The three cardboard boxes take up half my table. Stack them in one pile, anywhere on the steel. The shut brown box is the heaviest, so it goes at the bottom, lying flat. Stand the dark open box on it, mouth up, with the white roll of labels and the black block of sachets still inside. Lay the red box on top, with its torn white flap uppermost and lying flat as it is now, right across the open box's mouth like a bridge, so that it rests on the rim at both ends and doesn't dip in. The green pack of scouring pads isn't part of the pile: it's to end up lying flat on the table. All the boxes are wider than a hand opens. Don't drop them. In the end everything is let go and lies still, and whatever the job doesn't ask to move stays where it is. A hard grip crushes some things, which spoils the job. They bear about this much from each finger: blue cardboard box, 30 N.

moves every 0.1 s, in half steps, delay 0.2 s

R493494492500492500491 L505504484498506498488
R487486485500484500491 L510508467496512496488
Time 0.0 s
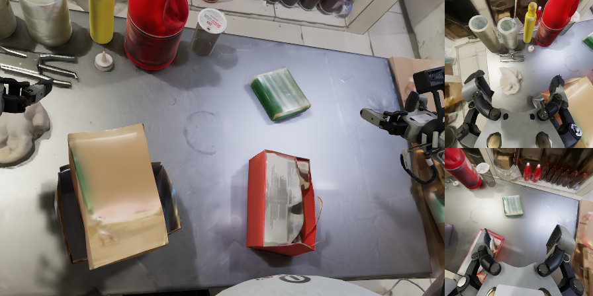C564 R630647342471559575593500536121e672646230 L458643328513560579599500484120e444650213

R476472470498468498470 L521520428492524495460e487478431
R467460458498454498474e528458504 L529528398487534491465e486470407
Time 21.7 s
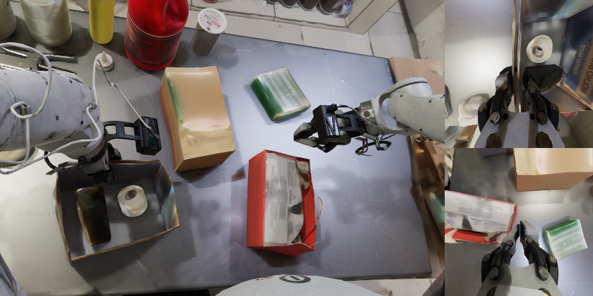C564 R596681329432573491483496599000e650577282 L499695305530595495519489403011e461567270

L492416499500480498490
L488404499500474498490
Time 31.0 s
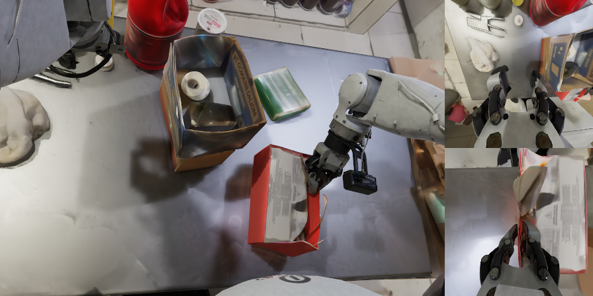C564 R611689302478572434402483513009e634584291 L486647342507595530598488514042e461550255

R494384494502542502492
R492382495502544502492
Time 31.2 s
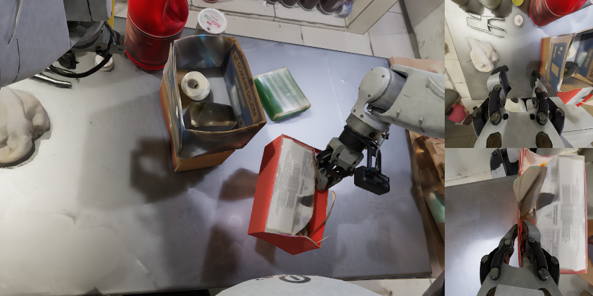C564 R611678301469572438405483527009e639575286 L486647342507595530598488514042e461550255

R489384493502544502492
R486384493502542502492
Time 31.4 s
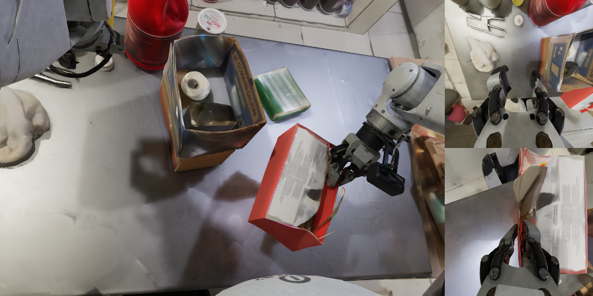C564 R610667300460572444411483542009e644566279 L486647342507595530598488514042e461550255

R484386495502542502492
R474400504502540502492
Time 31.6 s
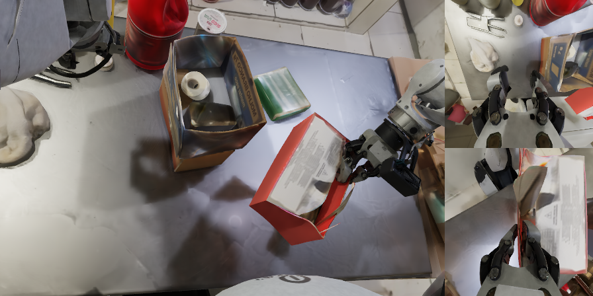C564 R609656299452572450418484556009e647559271 L486647342507595530598488514042e461550255

R465412510504536502492
R449434521502532502492
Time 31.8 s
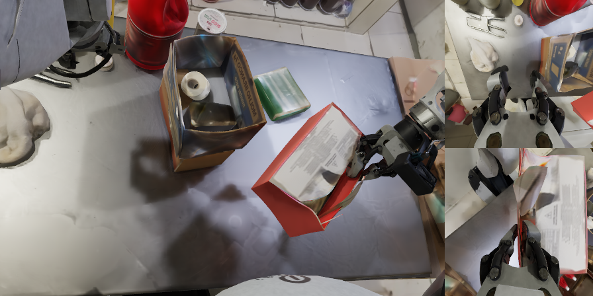C564 R607646299445572458428484567009e649553263 L486647342507595530598488514042e461550255

R438450532502530502492
R423476543502526502492
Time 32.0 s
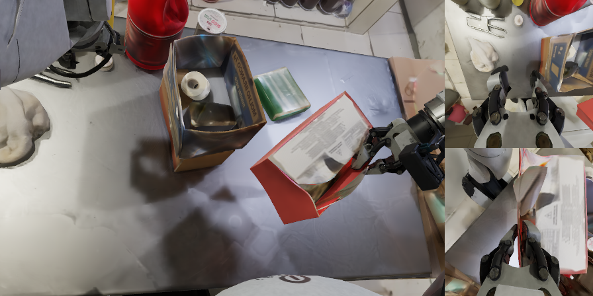C564 R602640301440572466437483576009e649549259 L486647342507595530598488514042e461550255

R411490552502524502492
R403502556500522500492
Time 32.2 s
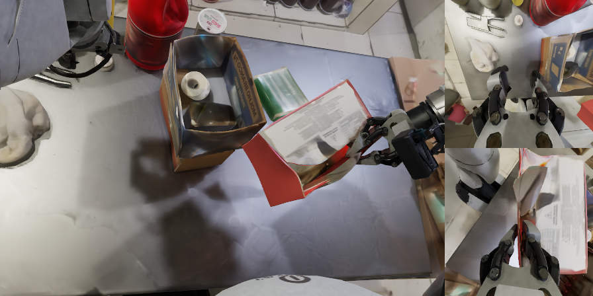C564 R595637306436572473445482582009e646547258 L486647342507595530598488514042e461550255

R404504558500520500492
R402506559500520500492
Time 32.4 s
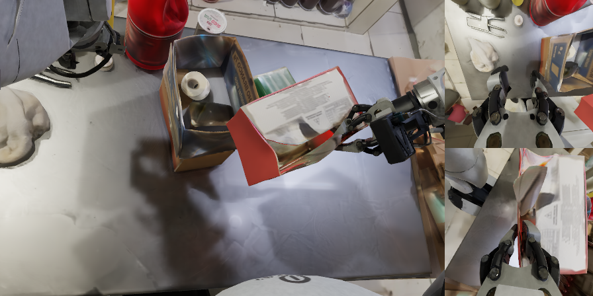C564 R585637312434572479453483586009e641547261 L486647342507595530598488514042e461550255

R402508561500522500492e412500534
R400508563502522500492e410504532
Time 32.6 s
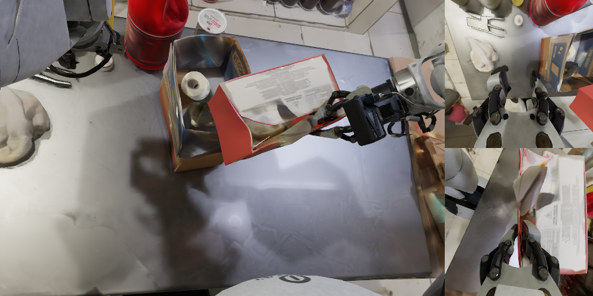C564 R575638318433572484460483590009e633547265 L486647342507595530598488514042e461550255

R402508563502520500492
R421504549502514500492
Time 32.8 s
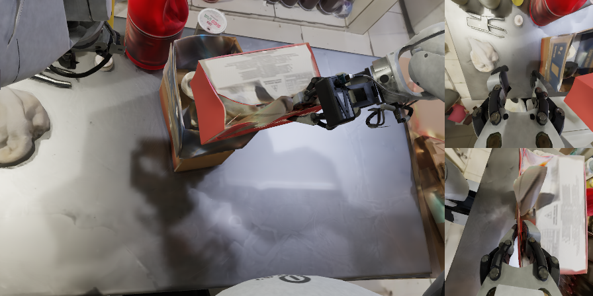C564 R566639324432572490468483593009e624547268 L486647342507595530598488514042e461550255

R440500536502510500492
R467498520502506502492
